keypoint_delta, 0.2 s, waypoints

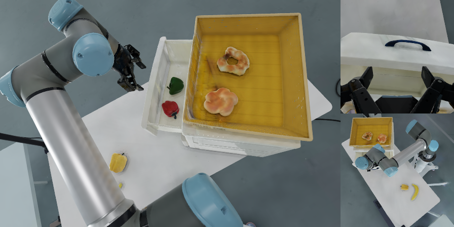R -198 552 328, 29 96 -3, 5 2 100, 88. Camera 890, -16 93 32, 99 17 0

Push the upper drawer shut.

R482568526500498491524494497
